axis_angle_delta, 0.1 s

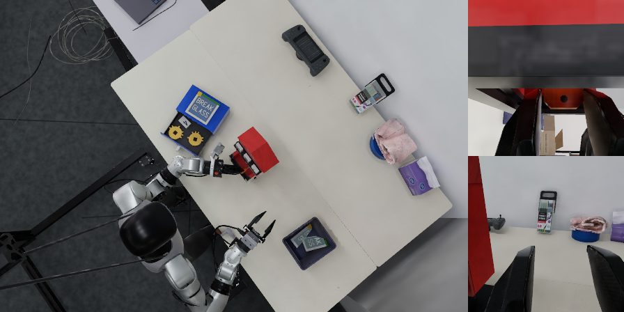R 314 -176 201, 97 20 15, 20 -98 1, 34. L 339 9 137, 74 -67 -1, 0 -1 100, 27. Camera 229 -99 1504, 9 12 -99, 80 -60 0

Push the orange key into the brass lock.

right position: 0.0 0.0 0.0; gripper: 3.3
left position: 0.4 0.0 0.1; rotation: -0.03 -0.27 0.96 0.7; gripper: 1.4
